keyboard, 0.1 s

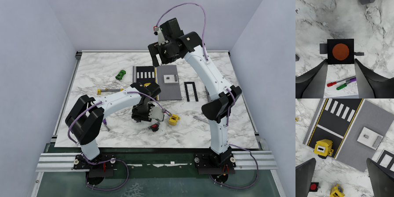R 72 580 541, -30 77 56, 88 0 48, 85. L -55 774 332, 5 100 -3, -21 -2 -98, 43. Camera 840, 0 87 49, 100 0 0

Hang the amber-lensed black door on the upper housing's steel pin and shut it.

L> x43
